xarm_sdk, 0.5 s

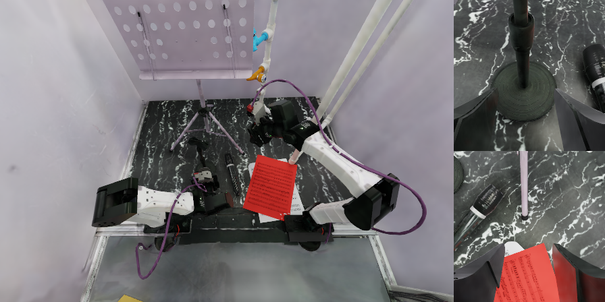R 320 -78 230, 51 58 -63, 79 -61 8, 50. L 200 140 105, 98 15 -14, 15 -99 1, 55. Camera -121 27 853, 51 2 -86, 0 -100 -2
right.set_servo_cartesian([319.7, -77.6, 230.5, 172.9, -50.7, 57.9])
right.set_gripper_position(488)
left.set_servo_cartesian([200.0, 139.6, 105.2, 175.9, -81.9, 12.7])
left.set_gripper_position(543)

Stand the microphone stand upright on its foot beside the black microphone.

right.set_servo_cartesian([319.6, -77.6, 230.5, 173.0, -50.7, 57.8])
right.set_gripper_position(494)
left.set_servo_cartesian([199.4, 145.2, 106.5, 190.7, -82.6, -1.4])
left.set_gripper_position(546)
